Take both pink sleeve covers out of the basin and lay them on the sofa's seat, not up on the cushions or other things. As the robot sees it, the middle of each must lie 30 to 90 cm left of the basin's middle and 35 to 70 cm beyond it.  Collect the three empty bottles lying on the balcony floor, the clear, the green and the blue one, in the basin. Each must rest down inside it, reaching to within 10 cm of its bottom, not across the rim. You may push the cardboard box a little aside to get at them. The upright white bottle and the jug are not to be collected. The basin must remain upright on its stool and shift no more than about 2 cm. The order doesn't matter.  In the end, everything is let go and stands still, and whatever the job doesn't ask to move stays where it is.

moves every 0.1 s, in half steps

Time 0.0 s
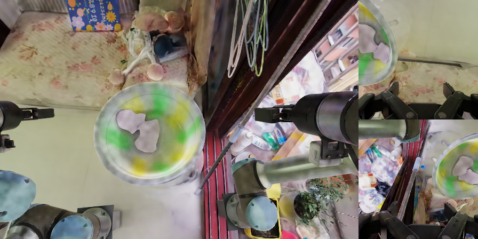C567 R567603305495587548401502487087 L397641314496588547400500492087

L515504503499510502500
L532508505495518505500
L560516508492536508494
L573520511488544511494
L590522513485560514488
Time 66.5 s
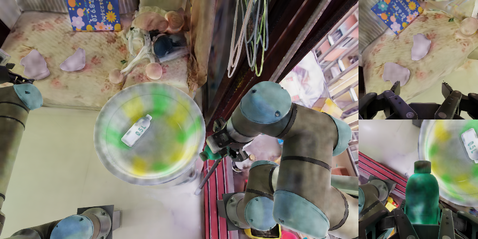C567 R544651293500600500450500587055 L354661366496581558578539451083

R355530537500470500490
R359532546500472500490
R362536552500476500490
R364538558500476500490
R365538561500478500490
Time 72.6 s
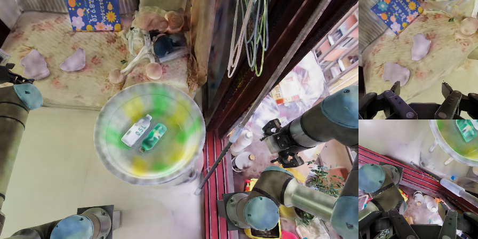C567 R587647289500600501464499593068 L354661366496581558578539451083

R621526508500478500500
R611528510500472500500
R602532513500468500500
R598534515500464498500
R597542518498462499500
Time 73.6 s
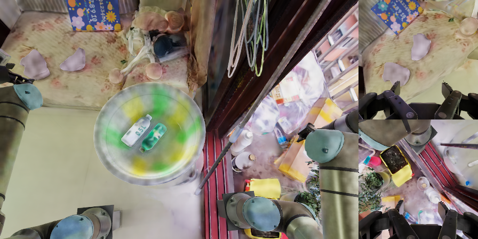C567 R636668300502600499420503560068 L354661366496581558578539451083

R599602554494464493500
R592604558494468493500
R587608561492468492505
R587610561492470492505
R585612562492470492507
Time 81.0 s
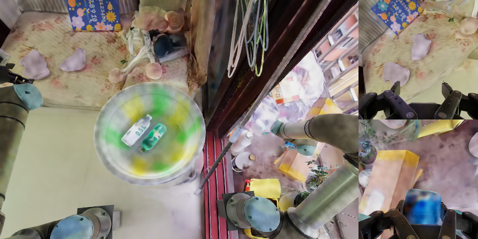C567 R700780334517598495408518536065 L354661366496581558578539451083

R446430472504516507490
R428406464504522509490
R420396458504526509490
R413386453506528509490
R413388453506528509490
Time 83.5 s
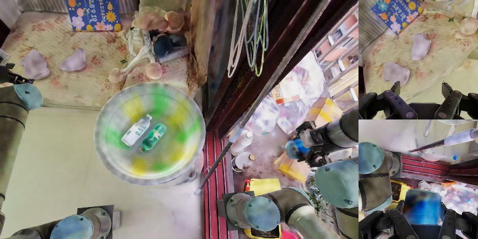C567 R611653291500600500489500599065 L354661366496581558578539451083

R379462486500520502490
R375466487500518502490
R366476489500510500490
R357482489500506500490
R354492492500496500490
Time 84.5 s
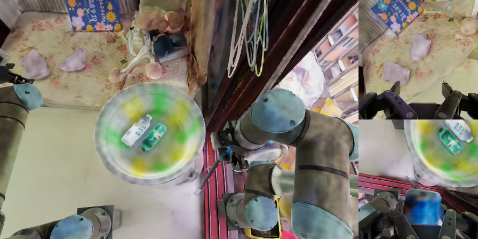C567 R547650288500600500483499599065 L354661366496581558578539451083

R353536506500462500490
R354538510500460500490
R355540514500456500490
R356540516500452500490
R357542520500448500490
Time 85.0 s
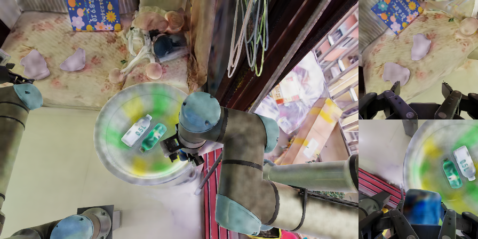C567 R517658290500600500455500589065 L354661366496581558578539451083

R357544520500448500490
R367560522498448500490
R376576522496450499490
R418608518487456499490
R450628516481464498490
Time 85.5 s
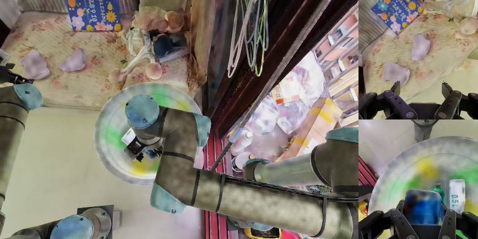C567 R488673295500600498423502564065 L354661366496581558578539451083

R493646512477474499490
R505646511479480499490
R514638507485488497490
R509628504489492498490
R504612501496496499490
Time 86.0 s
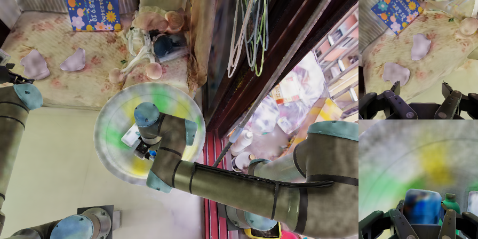C567 R488705297503599484415511551065 L354661366496581558578539451083

R502602501
R500580500
R500566500
R500548500
R500544500
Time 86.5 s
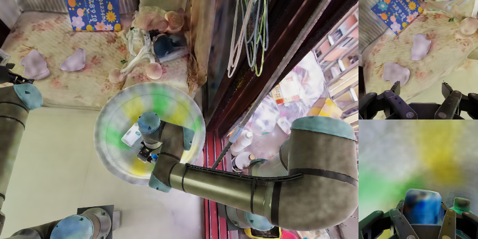C567 R488723297503598483414511550065 L354661366496581558578539451083

R500526500
R502512500
hold
hold
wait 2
R500500500500500500514
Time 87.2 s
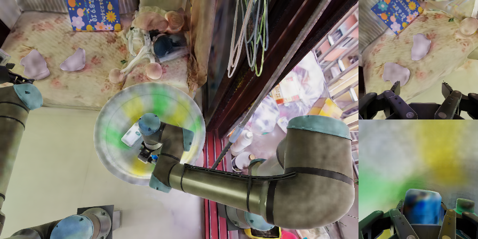C567 R488726297503598483414511550065 L354661366496581558578539451083

R500500500500500500513
R500500500500500500513
R500500500500500500507
R499484502
R499466506
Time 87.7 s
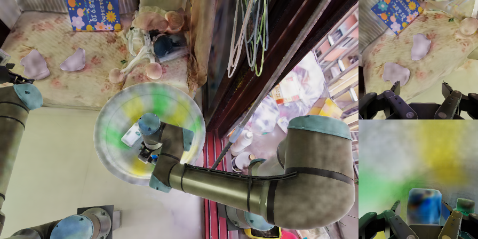C567 R489724297503598483414512550078 L354661366496581558578539451083

R497436511
R495420515
R495392514
R497378511
R499362502
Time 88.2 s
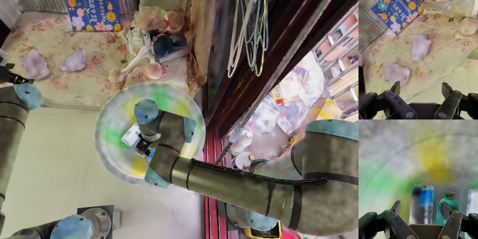C567 R488703299503598483414512550078 L354661366496581558578539451083

R500362498
R501360494
R501360494
R501364494
R501370494
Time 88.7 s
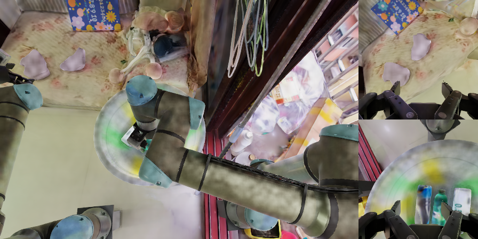C567 R489672298503598483414512550078 L354661366496581558578539451083

R499390494
R499404494
R499432496
R499450496
R500478498
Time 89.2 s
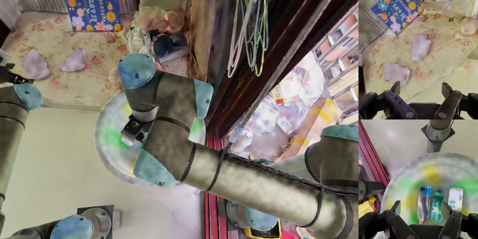C567 R489655297503598483414511550078 L354661366496581558578539451083

R498490499
hold
hold
hold
hold
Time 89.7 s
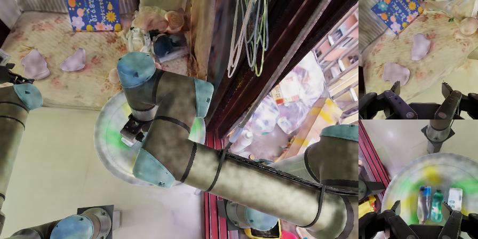C567 R489653297503598483414511550078 L354661366496581558578539451083

hold
hold
hold
hold
hold
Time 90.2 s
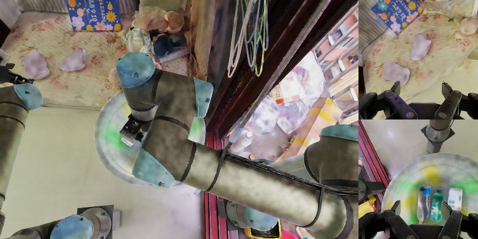C567 R488653297503598483414511550078 L354661366496581558578539451083

hold
hold
hold
hold
hold
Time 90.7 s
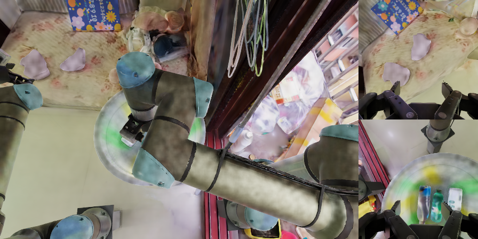C567 R488653297503598483414511550078 L354661366496581558578539451083

done
